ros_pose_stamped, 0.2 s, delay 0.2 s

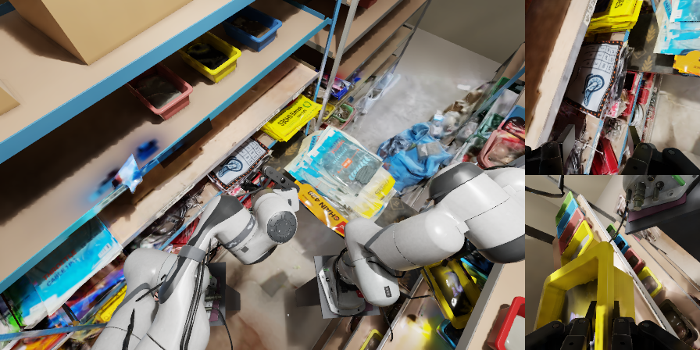R 4 -644 196, -72 42 -56, 67 17 -73, 19. L 251 23 387, 62 14 -78, -43 -77 -47, 60. Camera -118 21 1198, 46 -2 -89, -6 -100 -1
right_pose: {position: {x: 0.0044, y: -0.6440, z: 0.1957}, orientation: {x: -0.632, y: -0.617, z: 0.125, w: 0.452}}
right_gripper: {position: 0.0193}
left_pose: {position: {x: 0.2515, y: 0.0232, z: 0.3865}, orientation: {x: -0.896, y: 0.293, z: -0.287, w: 0.171}}
left_gripper: {position: 0.0604}

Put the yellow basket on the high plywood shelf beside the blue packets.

right_pose: {position: {x: 0.0786, y: -0.6348, z: 0.2051}, orientation: {x: -0.655, y: -0.584, z: 0.125, w: 0.463}}
right_gripper: {position: 0.0000}
left_pose: {position: {x: 0.2627, y: -0.0037, z: 0.3884}, orientation: {x: -0.841, y: 0.392, z: -0.290, w: 0.233}}
